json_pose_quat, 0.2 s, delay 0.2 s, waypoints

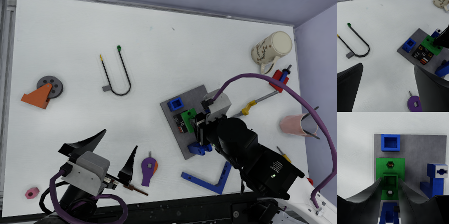R 338 -20 146, 64 29 -72, 41 -91 0, 22. L 285 205 253, 86 -48 -19, -45 -87 19, 76. Camera 297 199 700, 12 -23 -97, -2 -97 23
{"right": {"position": [0.338, -0.020, 0.146], "rotation": [0.080, -0.906, -0.193, -0.368], "gripper": 0.022}, "left": {"position": [0.285, 0.205, 0.253], "rotation": [0.220, 0.761, -0.122, 0.599], "gripper": 0.076}}

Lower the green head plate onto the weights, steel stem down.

{"right": {"position": [0.338, -0.019, 0.142], "rotation": [0.078, -0.903, -0.200, -0.372], "gripper": 0.000}, "left": {"position": [0.284, 0.205, 0.252], "rotation": [0.220, 0.763, -0.126, 0.594], "gripper": 0.077}}
